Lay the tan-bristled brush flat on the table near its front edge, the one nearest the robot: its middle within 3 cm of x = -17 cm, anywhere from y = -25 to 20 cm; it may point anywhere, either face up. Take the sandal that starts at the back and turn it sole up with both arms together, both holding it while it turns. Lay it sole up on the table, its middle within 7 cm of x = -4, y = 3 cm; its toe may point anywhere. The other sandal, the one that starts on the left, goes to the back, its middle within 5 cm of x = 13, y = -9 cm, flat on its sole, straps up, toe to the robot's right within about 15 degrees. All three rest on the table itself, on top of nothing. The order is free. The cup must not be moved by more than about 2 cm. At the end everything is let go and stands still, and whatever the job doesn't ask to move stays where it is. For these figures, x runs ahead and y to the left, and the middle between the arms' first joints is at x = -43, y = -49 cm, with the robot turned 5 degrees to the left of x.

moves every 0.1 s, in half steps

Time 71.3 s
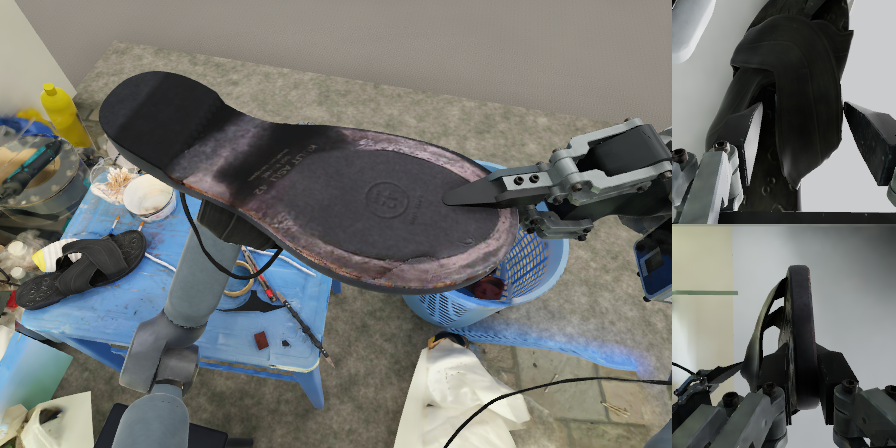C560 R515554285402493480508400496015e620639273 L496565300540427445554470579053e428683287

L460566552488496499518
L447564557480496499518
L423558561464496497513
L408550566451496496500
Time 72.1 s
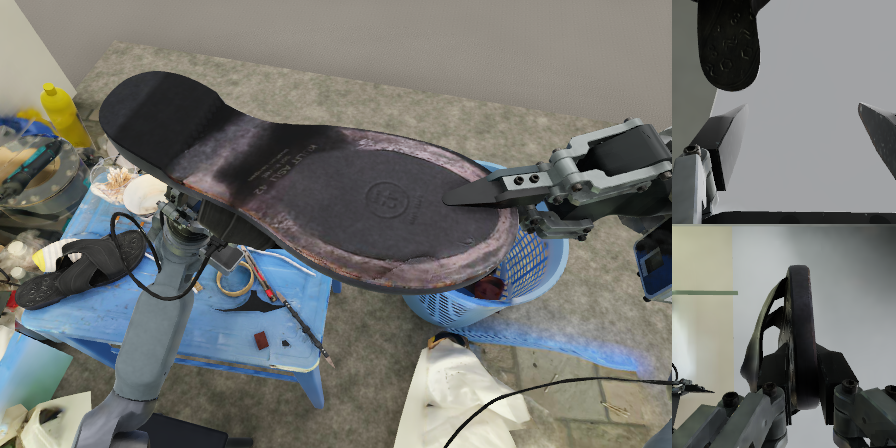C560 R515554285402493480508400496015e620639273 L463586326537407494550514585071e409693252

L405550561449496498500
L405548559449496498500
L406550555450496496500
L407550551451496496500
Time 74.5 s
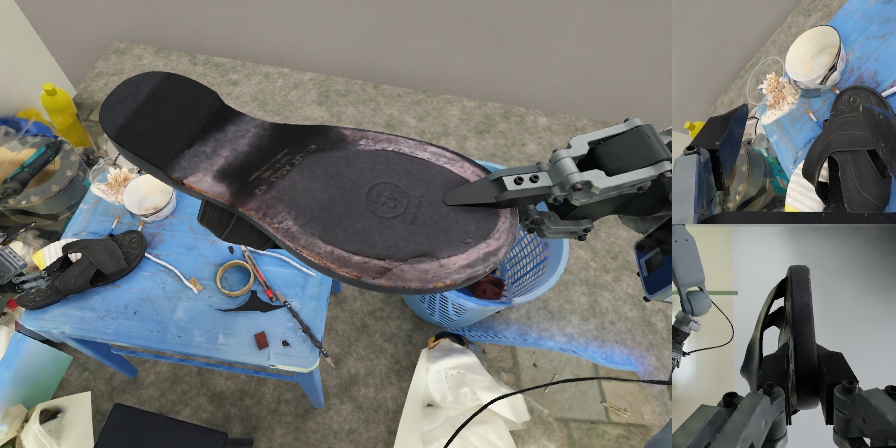C560 R515554285402493480508400496015e620639273 L373666339520553582560560446071e378636190

L442572467450496496500
L440574467450496496500
L446586470456496495500
L452594476464496497500
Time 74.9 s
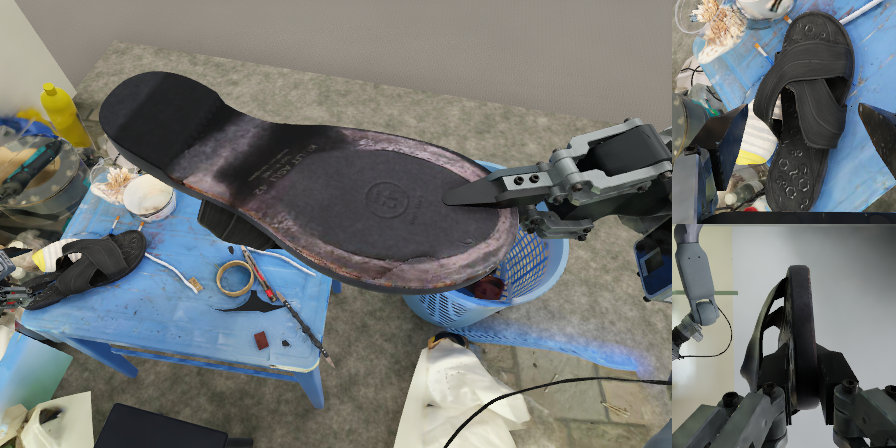C560 R515554285402493480508400496015e620639273 L363682333521576561562538432071e372629199

L473590483478496499500
L489576493492498498500
L499556496
L502540499
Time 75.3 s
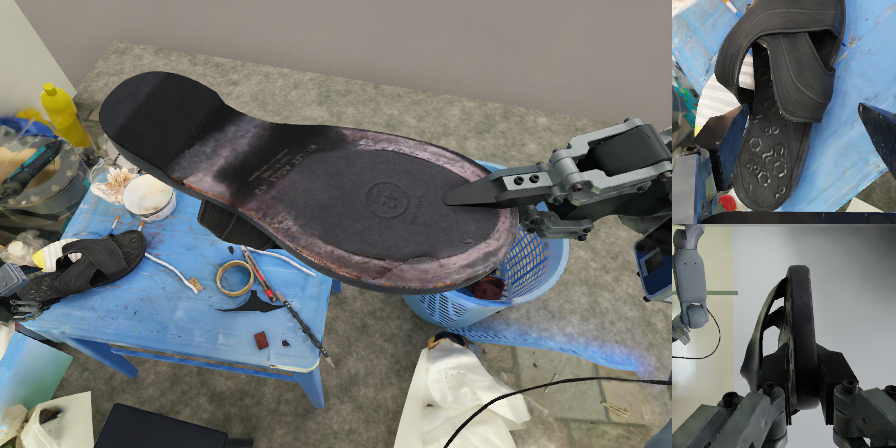C560 R515554285402493480508400496015e620639273 L360696331520580556564533430071e371627202

L504518501e497490505
L504506501e497490503
hold
L503498503
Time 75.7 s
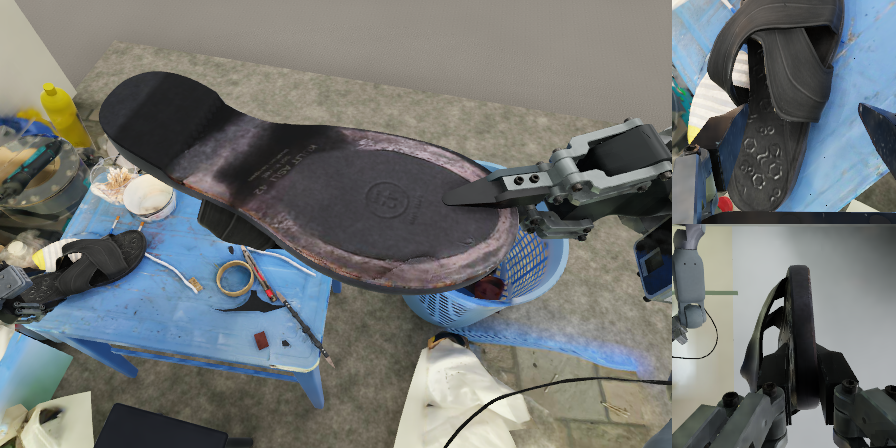C560 R515554285402493480508400496015e620639273 L360698331521580556564533430071e371626203

L503498503
L503498503
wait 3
L506524516
L513546532500502500500
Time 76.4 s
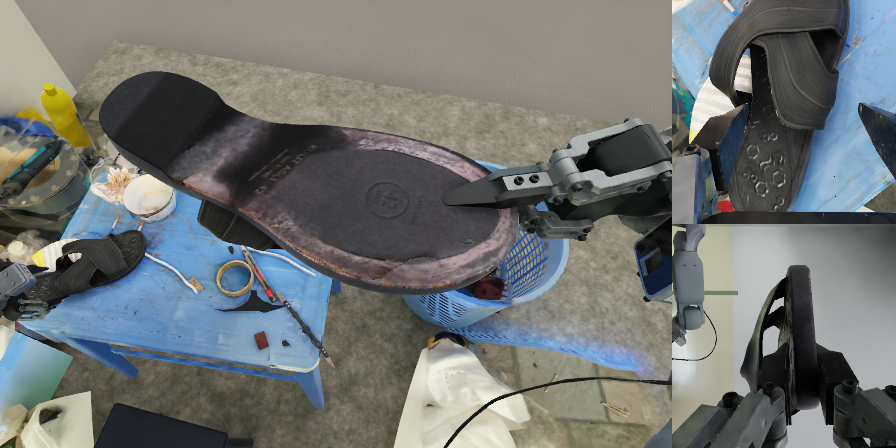C560 R515554285402493480508400496015e620639273 L361700333521580557563533430071e370626205

L517554531
L510546525498502501500
L506534516
L505524514
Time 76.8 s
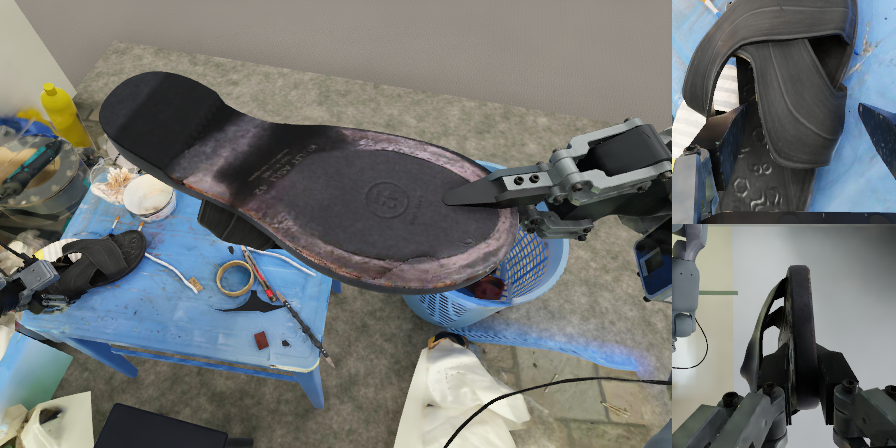C560 R515554285402493480508400496015e620639273 L363708338521580555562533429071e368626211

L500514506
L500506502
hold
hold
hold
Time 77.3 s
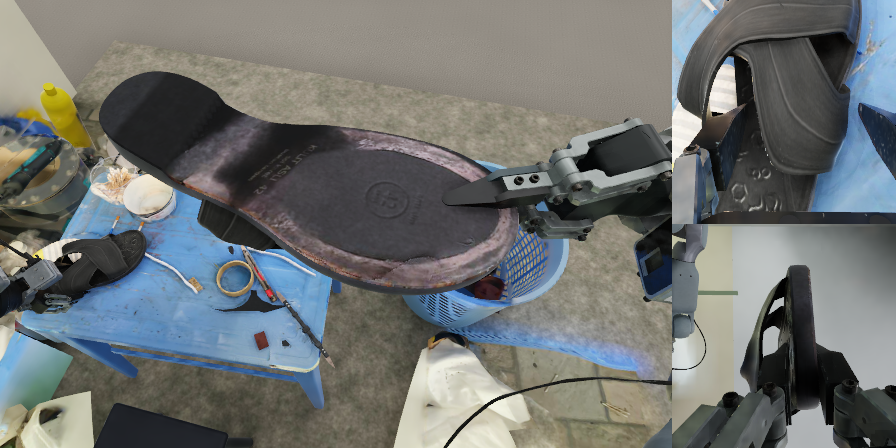C560 R515554285402493480508400496015e620639273 L363709339521581555562533429071e368626212

L500500500500500498460
L500500500500500498460
L499502498500500500460
L500502498500500500460
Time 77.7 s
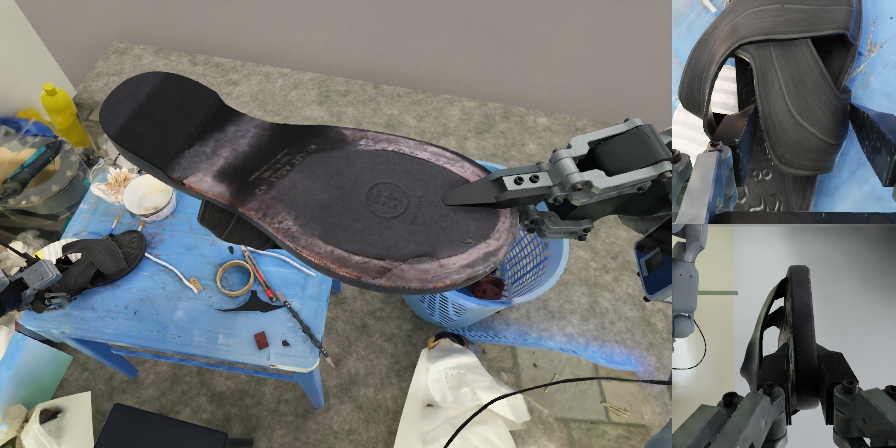C560 R515554285402493480508400496015e620639273 L363709339522580556562533429057e368626212

L500502498500500500460
L500500498500500500460
L500474498
L500450498
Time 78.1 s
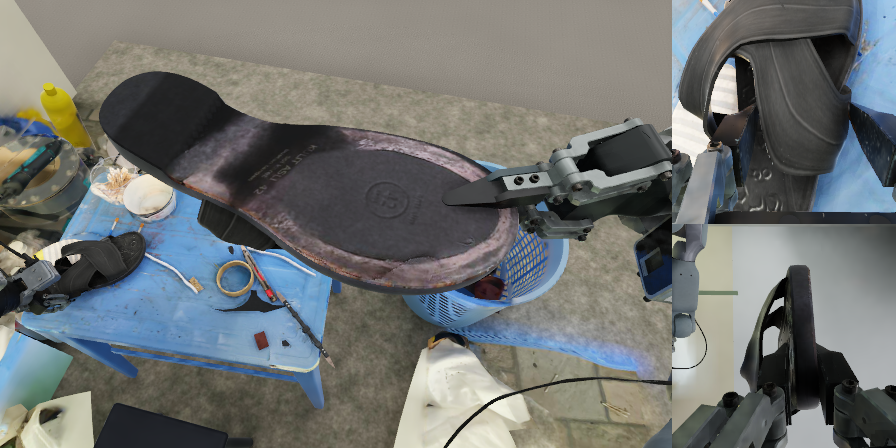C560 R515554285402493480508400496015e620639273 L363707338522581555563531429057e368626211

L504408499
L511384497
L538388513504512501490
L565404528504522501490
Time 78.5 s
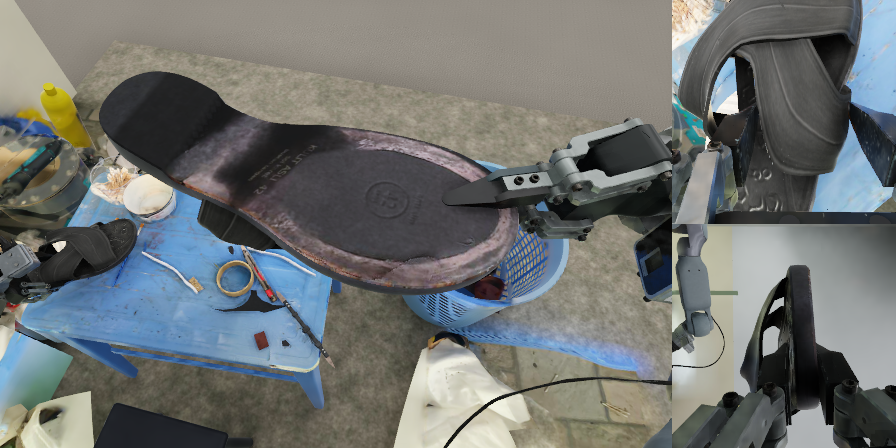C560 R515554285402493480508400496015e620639273 L368689337524581553559531426057e369626210

L591440547504532501490
L599468557504536501490
L604486561502538500490
L601490560502538500490
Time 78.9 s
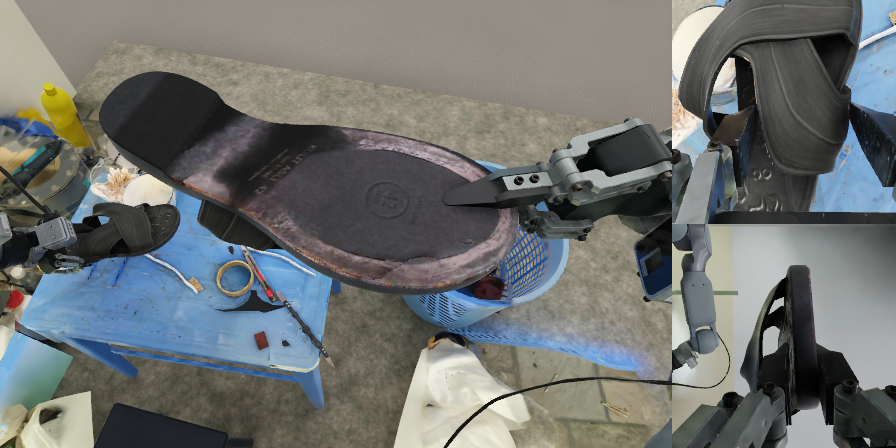C560 R515554285402493480508400496015e620639273 L388683348536581546538532413057e366624223

L601494560502538499490
L601494560500536498490
L599496559500536500490
L599494559500538500490
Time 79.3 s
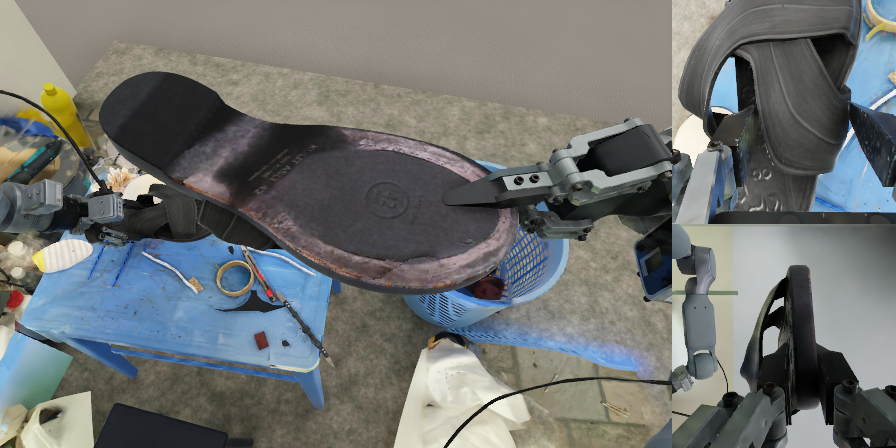C560 R515554285402493480508400496015e620639273 L409683359548581535513532406057e367622243

L599494559500536500490
L596496561500536500490
L592502562500532498490
L586506567500528498490
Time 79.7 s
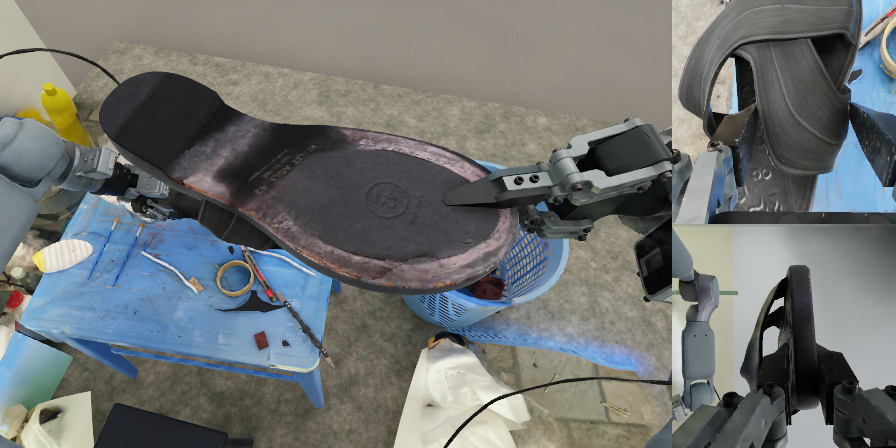C560 R515554285402493480508400496015e620639273 L429683371555581521489532406057e373619265

L559516560500514500490
L539522557502504500490
L520520542
L517514531
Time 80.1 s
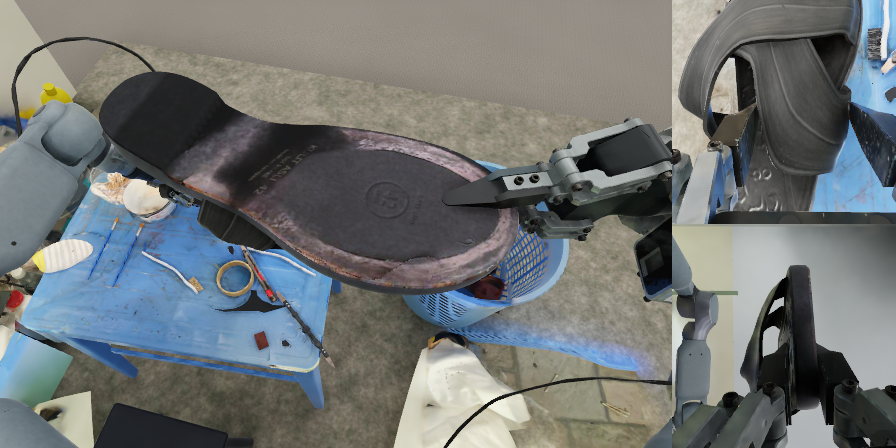C560 R515554285402493480508400496015e620639273 L436688380555581519485532407057e379619277

L510504517
L504498509
L503496505
L503494503
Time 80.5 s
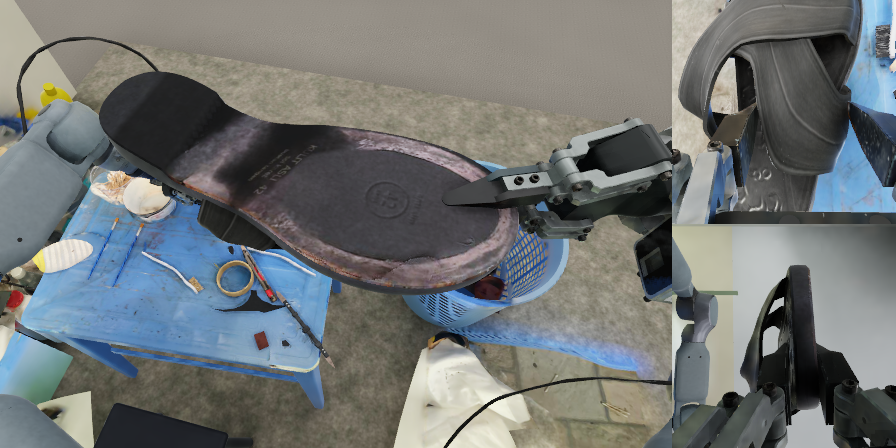C560 R515554285402493480508400496015e620639273 L436689381555581519485532407057e380619278

L505494503
L505494503
L505494503
L503496503
L501496502
hold
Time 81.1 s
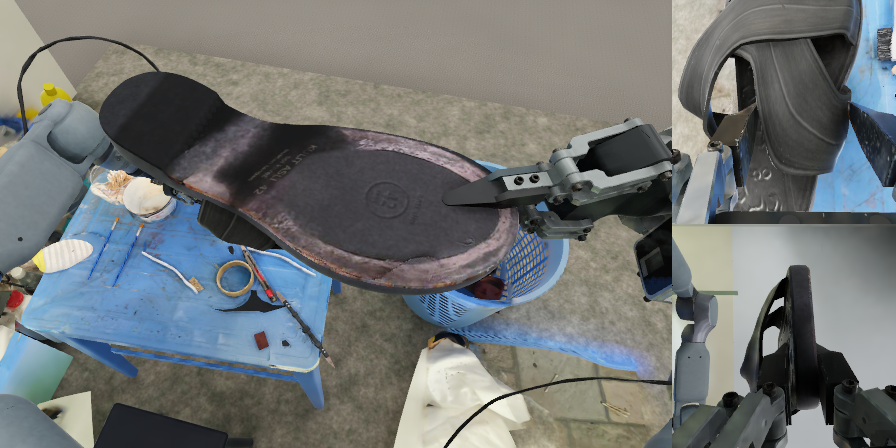C560 R515554285402493480508400496015e620639273 L437688382556581519485533407057e380620279

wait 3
L502524500
L504550501
L501572496
L497578495
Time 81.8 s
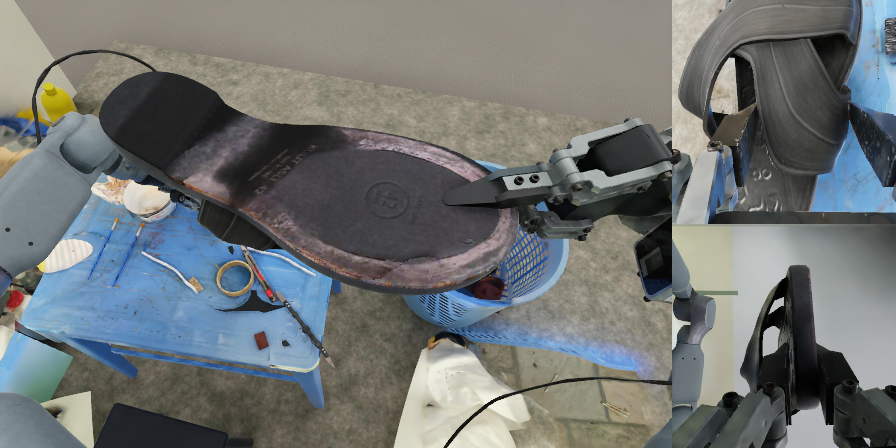C560 R515554285402493480508400496015e620639273 L438697382556580520485534407057e381622279

L495570497
L495564495
L495546497
L495532495e508492510
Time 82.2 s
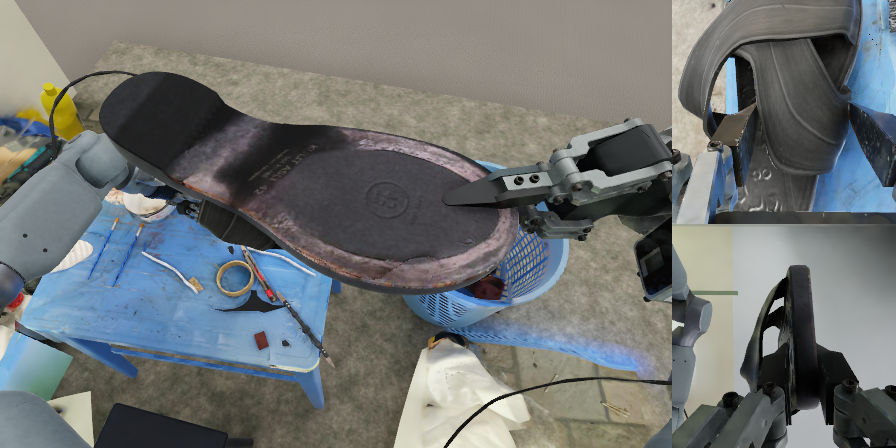C560 R515554285402493480508400496015e620639273 L438707382556580520485533407057e382624281

L496520499e506486510
L496514499
L498508500
L499504498
